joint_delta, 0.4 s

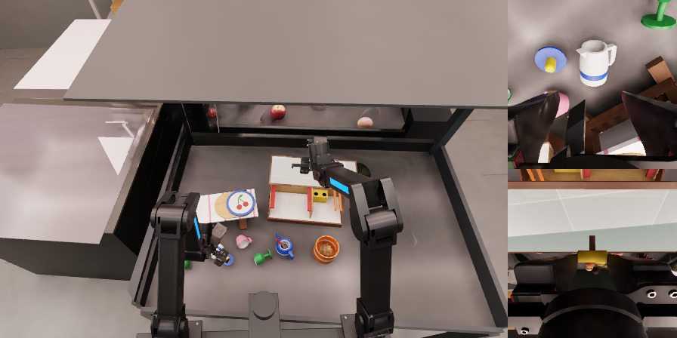R joints 9 123 79 -4 11 13, 539 -191 338, 68 -8 -73, 13 99 0, 38. L joints -8 139 39 33 2 26, 316 202 110, 36 -8 -93, 52 84 12, 67. Camera -84 30 1219, 57 0 -82, -3 -100 -2

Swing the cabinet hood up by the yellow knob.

R480585663433491484488 L497570560509503507499
